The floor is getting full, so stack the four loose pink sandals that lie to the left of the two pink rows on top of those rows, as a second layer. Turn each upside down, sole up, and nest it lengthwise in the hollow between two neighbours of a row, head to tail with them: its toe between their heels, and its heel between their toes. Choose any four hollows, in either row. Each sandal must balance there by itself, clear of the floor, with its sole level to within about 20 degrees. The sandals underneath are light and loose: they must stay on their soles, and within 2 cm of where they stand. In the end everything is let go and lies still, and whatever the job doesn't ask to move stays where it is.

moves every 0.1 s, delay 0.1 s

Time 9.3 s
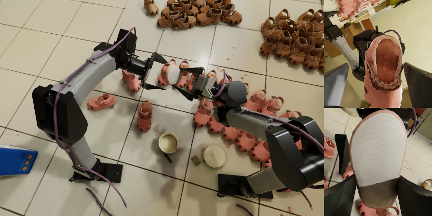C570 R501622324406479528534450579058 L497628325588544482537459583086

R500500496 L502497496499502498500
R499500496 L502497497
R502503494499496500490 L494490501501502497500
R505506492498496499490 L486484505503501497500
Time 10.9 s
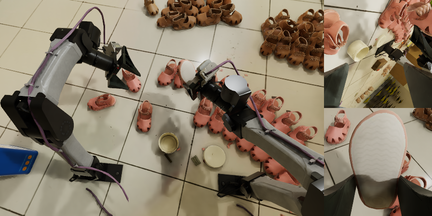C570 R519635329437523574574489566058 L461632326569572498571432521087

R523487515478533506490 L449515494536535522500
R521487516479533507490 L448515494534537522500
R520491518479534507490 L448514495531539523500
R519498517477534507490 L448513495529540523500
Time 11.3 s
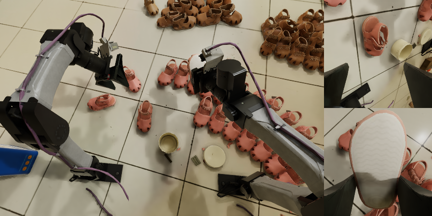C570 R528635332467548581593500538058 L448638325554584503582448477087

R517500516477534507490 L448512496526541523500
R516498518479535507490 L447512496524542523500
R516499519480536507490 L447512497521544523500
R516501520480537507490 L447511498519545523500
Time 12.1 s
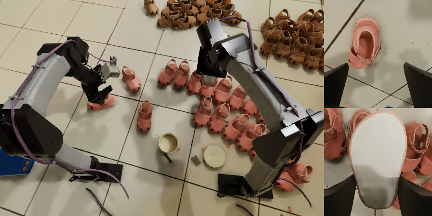C570 R540642338516587547597496475058 L423652321521598502544493410087

R495511505500510507490 L489505503506519509500
R496505503501507506490 L494497501505511505500
R496504503501505505490 L497492502505507503500
R496504503501504505490 L498491502505504502500
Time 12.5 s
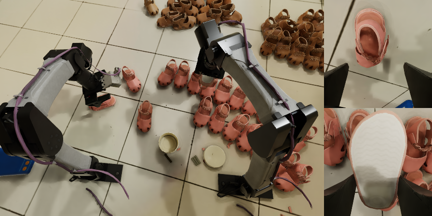C570 R540645339517588544595497468058 L419657321513599501529497404087

R496504502501504505490 L499491502504503501500
R497504502500504505490 L500492502504503501500
R497504501500504504490 L500492502504503501500
R497504501500504504490 L500492502504502501500
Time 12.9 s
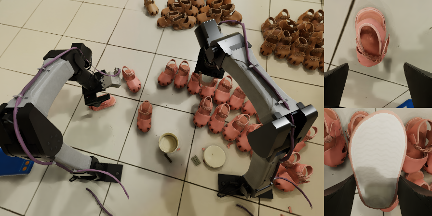C570 R540645339517588545595498468058 L419656321513599501527498404087

R497504501500504504490 L500492502504502501500
R497504501500503504490 L500492502504502501500
R496504501499503505490 L500492502504502501500
R496504500499503505490 L500492502504502501500
R496504501500503505490 L500492502504502501500
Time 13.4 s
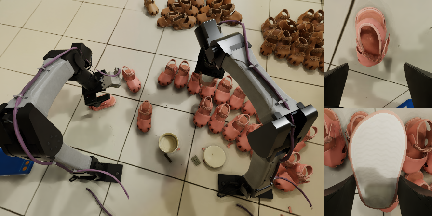C570 R540645339518588545594498467058 L419656321512599502527498404087

R496504501500503505490 L500493501503502500500
R496504500499503505490 L500495500
R496504500499503505490
R496504501500503505490
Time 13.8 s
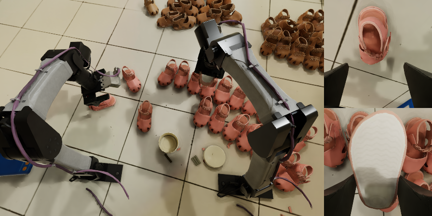C570 R540645339518588545594498467058 L419655322512599504525501403087

R496504501500503505490
R495511503499503506490 L502507502499498500500
R493518505498503508490 L504515505498497500500
R493529505497502508490 L506526506498496500500
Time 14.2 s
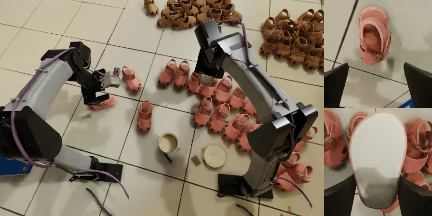C570 R540645340517587546594498467058 L419655322512599505525502403087

R494540502495502508490 L506536503496496500500
R495540497494501506490 L506542498494496500500
R496536494494501506490 L505542496494496500500
R496526494496501505490 L503533496494497500500
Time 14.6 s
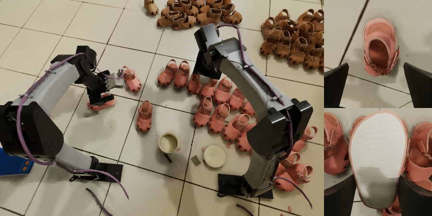C570 R539652343515587546594501467058 L421663325512599508526504403087

R496520494496502505490 L502526495494497500500
R496515495496502505490 L501518496495497500460
R496512496497502505490 L501514497496497500460
R496512496497502505490 L501513497496498500460
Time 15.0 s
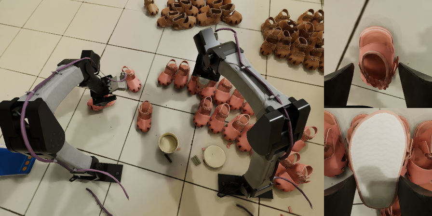C570 R539655342515588545594500467058 L422667325512599507527503404063

R496513496497502505490 L501512497496498500460
R496512496497502505490 L501512497496498500460
R496512495497502505490 L501512497496498500460
R496513495497502505490 L501511497496498500460
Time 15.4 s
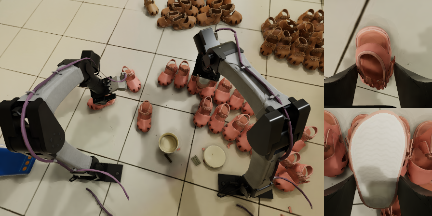C570 R539655342515588545594501467058 L422668325512599507527503404055

R496513495497502505530 L501511497496498500490
R496512495497502505530 L501511497496498500490
R496512495497502505525 L501511497496498500490
R496511495497502505500 L501511497496498500490
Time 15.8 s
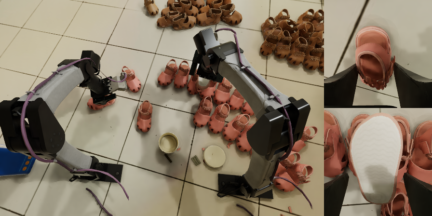C570 R539655342515588545594501467086 L422668325512599507527503404054

R496511495497502505500 L501510497496498500490
R496512495497502505500 L501508497496498500490
R496511495497502505500 L501508497497498499490
R496512495497502505500 L500508497497498499490
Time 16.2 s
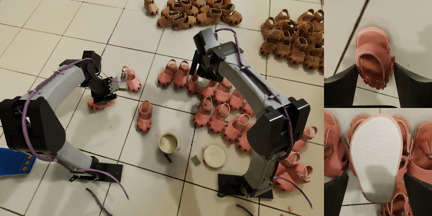C570 R539655342515588545594501467086 L422668325511599506527503404054

R496512495497502505500 L500508497497498499490
R496511495497502505500 L501495500498498499490
R496511495497502505500 L501482503500498499490
R496503496497502506500 L501463506503500494490
R495495497498502506500 L502447508507502489490
R495483498498502506500 L506435511515505482490
R493471502500502507500 L507427511522507478490
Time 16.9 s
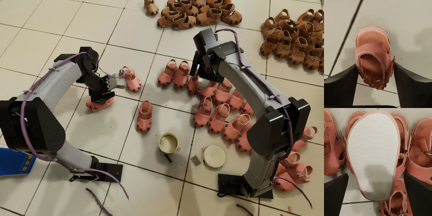C570 R540654341516589543594499467086 L422662323516599503528498404054

R492466503499502512500 L523433506525509474490
R491468502497503516500 L537444501526510471490
R486474498491504526500 L555455493524511469490
R480477495487505535500 L565463487521511468490
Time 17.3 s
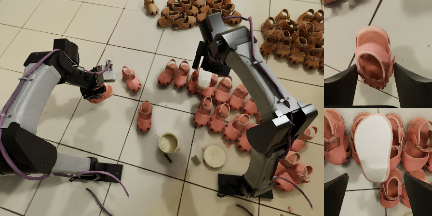C570 R540641340512590542594504466086 L428645324539589522525513404054

R469484489484506542500 L570465484520510467490
R460487484482506546500 L572465482518510467490
R452487477479506548500 L570464478516509467490
R450484473477506549500 L568465476514509467490
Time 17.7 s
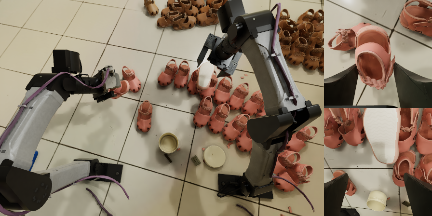C570 R537635337485595529587527459086 L447637322565566538521532408054

R450482473475507549500 L566467473512510467490
R453482471473506549500 L563470471510510468490
R454475471473507549500 L561474471508509470490
R456467469473507549500 L558478472506508471490
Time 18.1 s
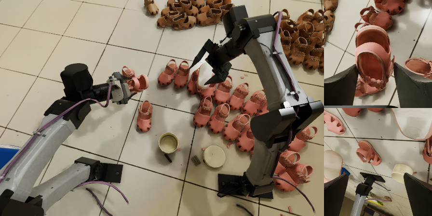C570 R527634331454588512572545447086 L466628320584534543523548416054

R458458468474506548500 L553482475504507473490
R461453468474506546500 L548485480502505475490
R469457474478504539500 L535494489498502482490
R477462478480503532500 L524499497496499488490
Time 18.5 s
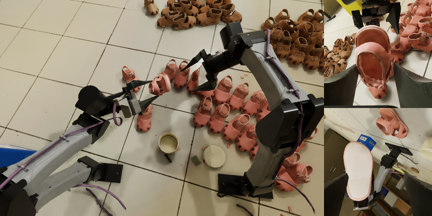C570 R516632325424565499548555432086 L487618311595496532529557423054

R486467484486502523500 L510498503497497493490
R491470486489501516500 L502496505498496496490
R494473488493500512500 L498496505499496498490
R495476489495500510500 L498495504500497498490
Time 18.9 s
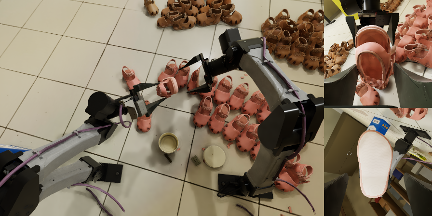C570 R512629323413549495535553423086 L493619309594489531532552421054

R495477489496500510500 L498495503
R495478489496499509500 L498495503
R496479489496499509500 L498495503
R496480490497499509500 L498495503
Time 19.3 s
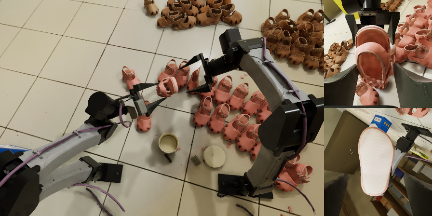C570 R511628322412548494534553422086 L493619309594488532533550420054

R496480491497499509500 L498495503
R496480490497499508500 L498495503
R496481491497499508500 L498495503
R496481491497499508500 L498495503
R496480491497499508500 L498496502
R496481491497499508500 L499496502
